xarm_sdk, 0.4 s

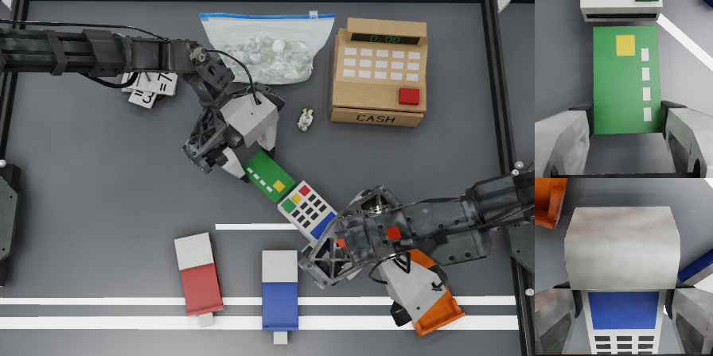R -23 -110 54, 14 14 -98, -70 71 0, 55. L 93 8 44, -43 -41 -80, -70 71 2, 45. Camera -158 -16 826, 28 1 -96, 0 -100 -1
right.set_servo_cartesian([-23.2, -110.0, 53.6, -179.9, 11.6, -135.5])
right.set_gripper_position(721)
left.set_servo_cartesian([92.5, 8.1, 44.4, 178.9, -36.4, -134.6])
left.set_gripper_position(594)

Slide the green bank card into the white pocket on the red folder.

right.set_gripper_position(188)
left.set_servo_cartesian([104.1, 14.5, 49.0, 179.7, -36.4, -135.1])
left.set_gripper_position(0)
